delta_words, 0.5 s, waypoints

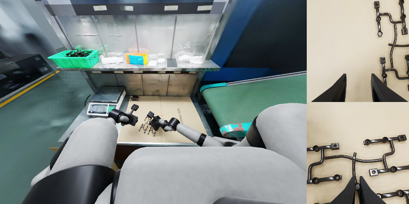R -31 634 378, -64 67 36, 49 -1 87, 5. L -150 584 377, 22 87 44, 90 -1 -44, 30. Base. Camera 661, -1 71 71, 100 1 0

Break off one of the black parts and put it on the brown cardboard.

R right 1 up 15 away 7 tipnear 1 tipright 1 close 5 L right 5 down 3 near 1 tipaway 0 open 1 B500500500
